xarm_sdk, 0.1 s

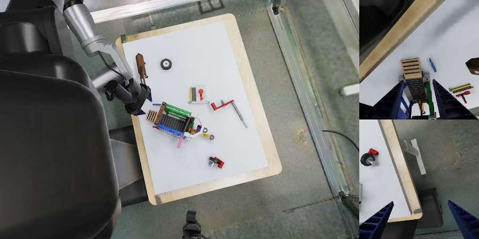R 201 -292 153, 24 15 -96, -28 -94 -21, 103. L 129 187 77, 17 -14 -98, 65 76 1, 55. Camera 211 -50 995, 4 16 -99, 97 -24 0
right.set_servo_cartesian([200.7, -292.0, 152.5, -167.4, -10.8, -18.8])
right.set_gripper_position(846)
left.set_servo_cartesian([129.1, 186.5, 77.3, 179.5, 12.7, 139.3])
left.set_gripper_position(454)

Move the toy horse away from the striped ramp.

right.set_servo_cartesian([200.9, -292.0, 152.6, -167.4, -10.8, -18.8])
right.set_gripper_position(850)
left.set_servo_cartesian([135.8, 236.2, 103.7, 178.3, 10.0, 125.6])
left.set_gripper_position(455)
